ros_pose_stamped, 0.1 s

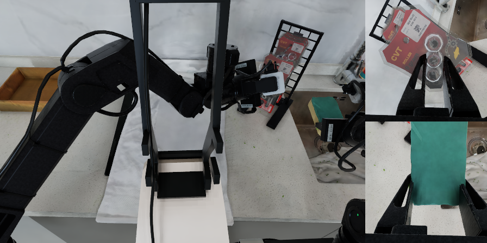R 213 -354 176, 73 -11 -68, -10 -99 5, 46. L 334 -226 213, 49 -84 -20, -63 -18 -76, 17. Camera -110 12 579, 65 -4 -76, -4 -100 2
right_pose: {position: {x: 0.2126, y: -0.3538, z: 0.1764}, orientation: {x: 0.915, y: -0.038, z: 0.400, w: 0.042}}
right_gripper: {position: 0.0457}
left_pose: {position: {x: 0.3337, y: -0.2264, z: 0.2128}, orientation: {x: 0.444, y: -0.637, z: 0.629, w: 0.050}}
left_gripper: {position: 0.0173}

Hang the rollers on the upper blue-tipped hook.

right_pose: {position: {x: 0.2129, y: -0.3538, z: 0.1767}, orientation: {x: 0.914, y: -0.038, z: 0.401, w: 0.042}}
right_gripper: {position: 0.0006}
left_pose: {position: {x: 0.3434, y: -0.2304, z: 0.2176}, orientation: {x: 0.445, y: -0.637, z: 0.627, w: 0.049}}
left_gripper: {position: 0.0000}
